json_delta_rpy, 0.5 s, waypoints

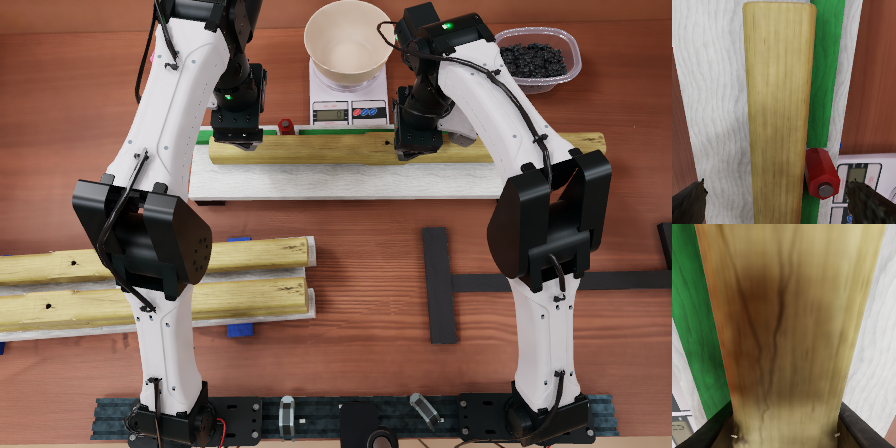R 435 -86 91, -3 16 -99, -100 1 4, 43. L 436 164 160, 3 0 -100, 100 -3 3, 68. Camera 62 22 783, 32 1 -95, -1 -100 -2

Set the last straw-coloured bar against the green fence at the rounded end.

{"right": {"position": {"x": 3.2, "y": 34.2, "z": 15.1}, "rotation": {"roll": 3.0, "pitch": -1.6, "yaw": -0.8}, "grip": 0.28}, "left": {"position": {"x": 0.0, "y": 0.1, "z": 0.0}, "grip": 0.75}}
